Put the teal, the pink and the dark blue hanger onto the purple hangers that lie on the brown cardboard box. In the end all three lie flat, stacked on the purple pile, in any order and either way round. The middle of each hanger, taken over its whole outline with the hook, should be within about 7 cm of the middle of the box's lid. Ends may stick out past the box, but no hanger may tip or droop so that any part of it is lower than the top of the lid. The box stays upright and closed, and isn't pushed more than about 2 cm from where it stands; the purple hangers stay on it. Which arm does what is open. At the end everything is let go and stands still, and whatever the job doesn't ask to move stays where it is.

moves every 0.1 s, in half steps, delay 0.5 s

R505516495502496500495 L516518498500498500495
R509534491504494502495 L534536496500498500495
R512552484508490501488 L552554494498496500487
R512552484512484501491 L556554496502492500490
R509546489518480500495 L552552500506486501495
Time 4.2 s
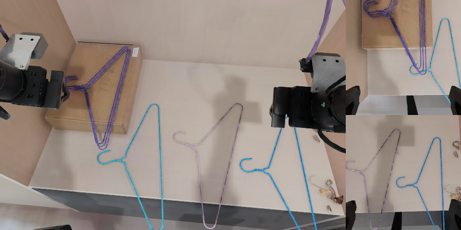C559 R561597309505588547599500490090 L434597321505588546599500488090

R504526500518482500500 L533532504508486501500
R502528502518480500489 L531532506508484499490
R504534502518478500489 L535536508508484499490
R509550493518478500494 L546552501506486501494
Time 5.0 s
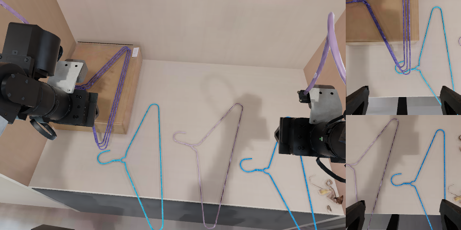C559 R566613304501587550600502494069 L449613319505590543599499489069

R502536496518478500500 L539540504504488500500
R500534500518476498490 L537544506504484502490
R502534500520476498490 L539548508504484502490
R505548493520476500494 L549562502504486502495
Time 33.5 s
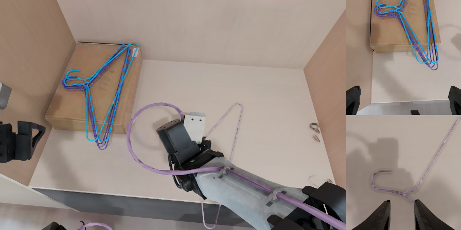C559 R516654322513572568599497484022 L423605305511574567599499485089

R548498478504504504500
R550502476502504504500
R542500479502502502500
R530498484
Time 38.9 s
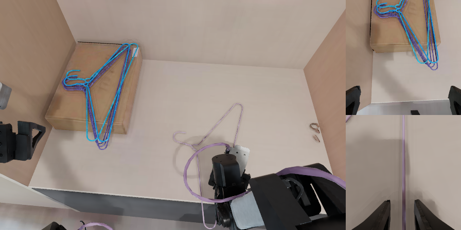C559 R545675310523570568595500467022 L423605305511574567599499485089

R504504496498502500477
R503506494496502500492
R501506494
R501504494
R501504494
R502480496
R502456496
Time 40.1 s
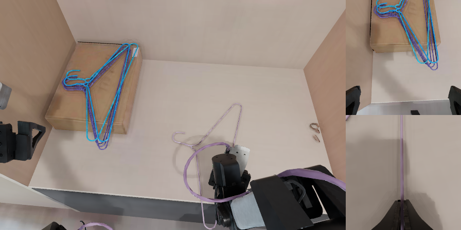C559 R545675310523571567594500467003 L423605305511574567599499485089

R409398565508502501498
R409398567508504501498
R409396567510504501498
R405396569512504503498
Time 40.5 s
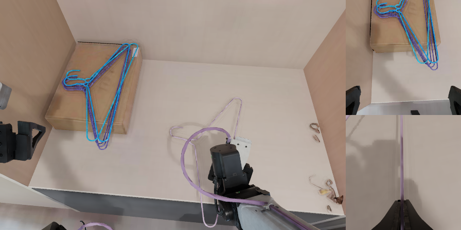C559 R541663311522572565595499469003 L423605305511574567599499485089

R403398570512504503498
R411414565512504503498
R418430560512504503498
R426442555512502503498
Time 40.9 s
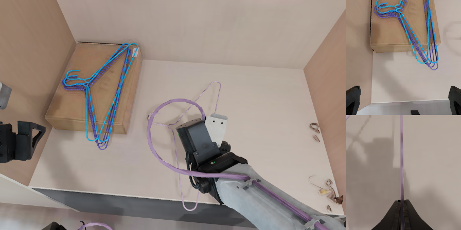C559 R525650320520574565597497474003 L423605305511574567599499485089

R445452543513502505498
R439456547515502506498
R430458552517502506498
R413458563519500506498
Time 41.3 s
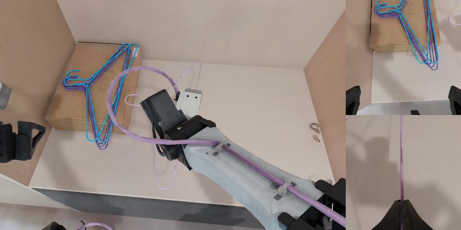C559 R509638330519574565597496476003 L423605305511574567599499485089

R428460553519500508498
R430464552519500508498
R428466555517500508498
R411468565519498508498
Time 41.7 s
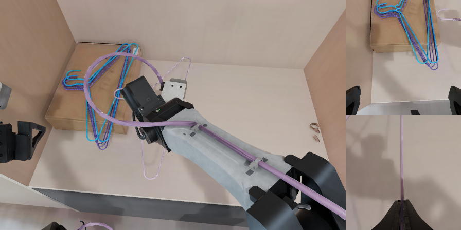C559 R501636335520575563597494477003 L423605305511574567599499485089

R424470553517498508498
R425470551517500508498
R424468553517500508498
R408468561517500508498
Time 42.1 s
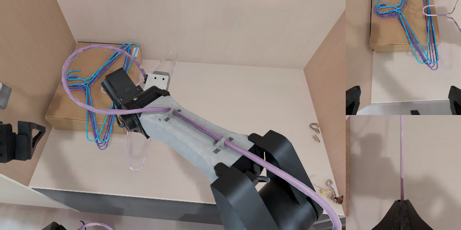C559 R491636340519575564597494478003 L423605305511574567599499485089

R425472547517500508498
R427474545515498508498
R427476547515500506498
R414474560517498508498
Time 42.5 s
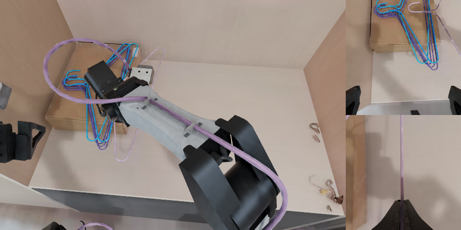C559 R481637347518575564598494481003 L423605305511574567599499485089

R427476547515498508498
R443492533513500505498
R453498528513500505498
R453502532515500506498
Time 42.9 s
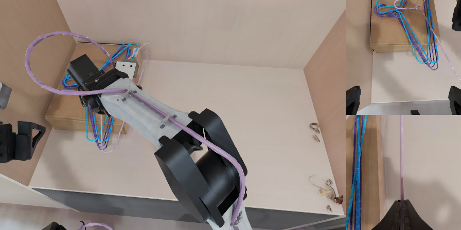C559 R470638353516574565598494482003 L423605305511574567599499485089

R455502529515500506498
R463488524515500508498
R468482522517500508498
R472480519517502510498
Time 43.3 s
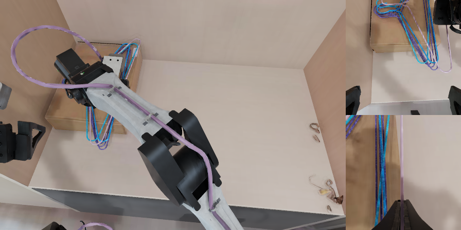C559 R461640359515574566599495484002 L423605305511574567599499485089

R472484521517502510498
R472490521517502510498
R470494522517502510498
R472496521517502510498
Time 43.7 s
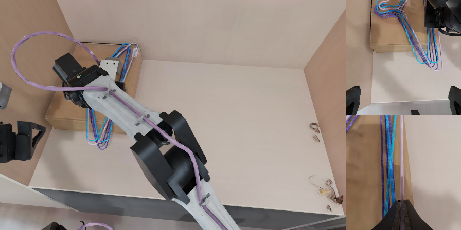C559 R458645361515574565599493484002 L423605305511574567599499485089

R472496519517502510498
R474494517515500508498
R474492515515500508498
R476490515513500509498
R476490515513500509498
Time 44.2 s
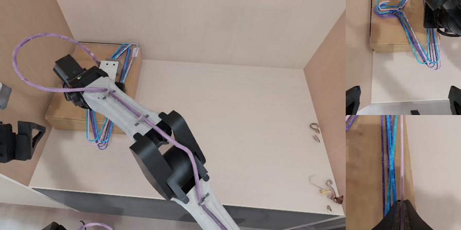C559 R458646361515574565599494484002 L423605305511574567599499485089

R475488513513500509498
R475488513513500509498
R477488513513500507498
R483490512511500505498
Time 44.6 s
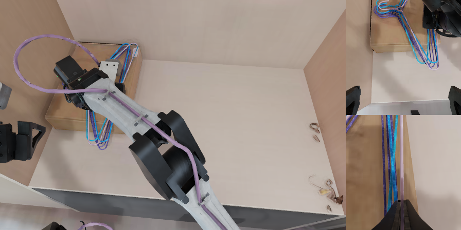C559 R458647362515573566598494484002 L423605305511574567599499485089

R491490511508502503498
R499490508504502504498
R501492506
R500492504
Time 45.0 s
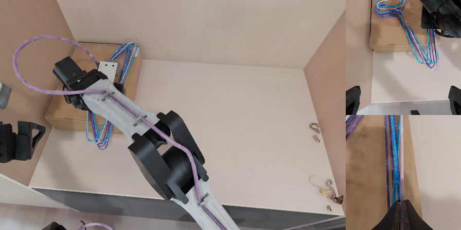C559 R456647362514572567599496484002 L423605305511574567599499485089

R502492504
R502494502
R502494502
R502494502
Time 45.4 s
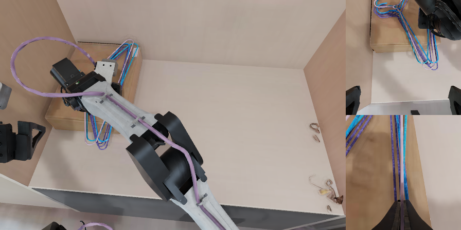C559 R455647363513570570599498484002 L423605305511574567599499485089

R502494502
R502494502
R500494502
R500494502
R500496500
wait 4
R502510498
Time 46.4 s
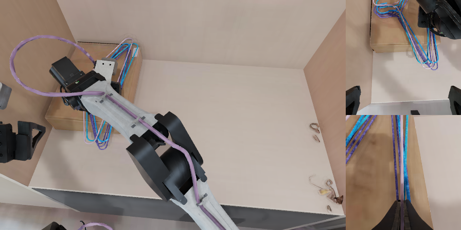C559 R454646363512570570599499484002 L423605305511574567599499485089

R504518498
R504526498
R504530500
R500514502502500502521
R500506502502498502521
R500502500502498500516
hold
R500492500
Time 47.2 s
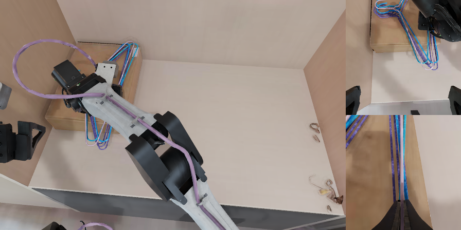C559 R455649363513571570599498483003 L423605305511574567599499485089

R500492500
R502476500
R500454502
R502418498
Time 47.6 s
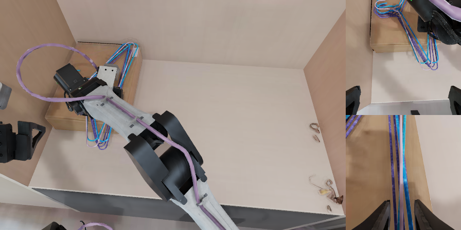C559 R455651363513570570599498483023 L423605305511574567599499485089

R503386494
R531380468502500502517
R560386443500500500517
R578416428498500498530
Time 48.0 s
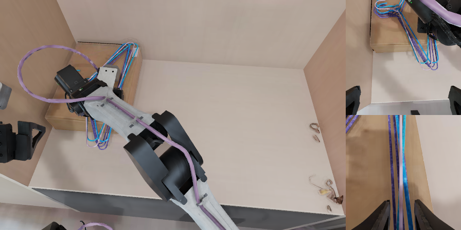C559 R455652362513571570599498483023 L423605305511574567599499485089

R573442433500500500521
R564468442500500500511
R557486449500498500520
R549486458502498502520
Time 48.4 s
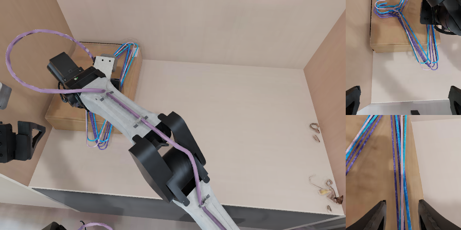C559 R456640361512570571599499483035 L423605305511574567599499485089

R542480467504500504511
R531474476505500505500
R524478483
R515486490
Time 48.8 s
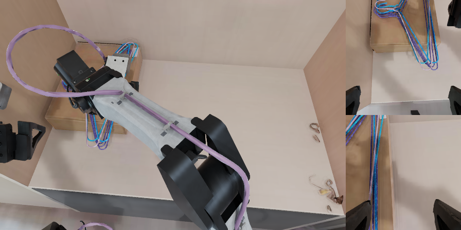C559 R469630349513571570599498484064 L423605305511574567599499485089

R515492490500498502510
R513494490500498500510
R517492488500498500506
R515488488
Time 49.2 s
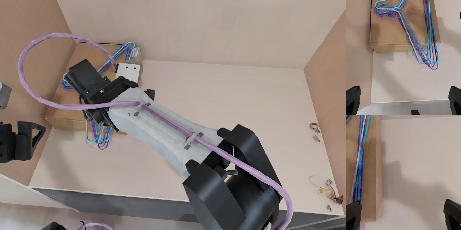C559 R476628343513570570599498484079 L423605305511574567599499485089

R515488488
R515490488
R511492491
R507494495
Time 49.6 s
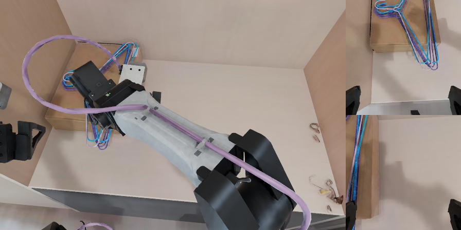C559 R478628341513570570599498483089 L423605305511574567599499485089

R504496498
R502498500
hold
hold
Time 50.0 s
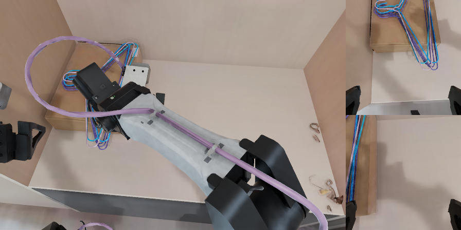C559 R480626339513570571599498484089 L423605305511574567599499485089

hold
hold
hold
hold
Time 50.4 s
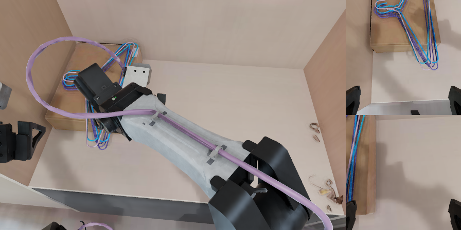C559 R481626339513570571599498484089 L423605305511574567599499485089

hold
hold
hold
hold
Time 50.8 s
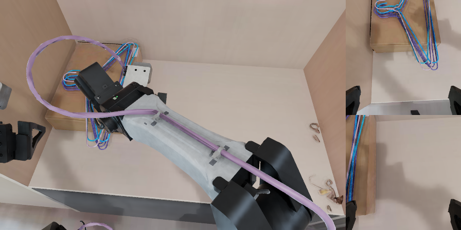C559 R481626339513569571599499484089 L423605305511574567599499485089

hold
hold
hold
hold
hold
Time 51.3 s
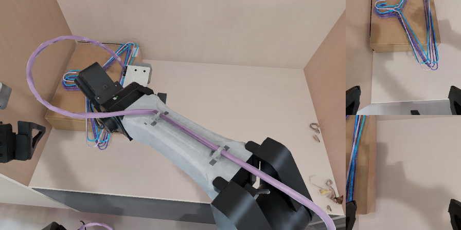C559 R481626339512570571599499484089 L423605305511574567599499485089

hold
hold
hold
hold
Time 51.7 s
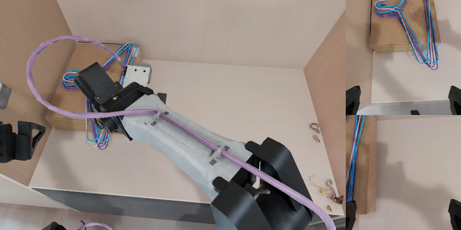C559 R481626339512570571599499484089 L423605305511574567599499485089

done
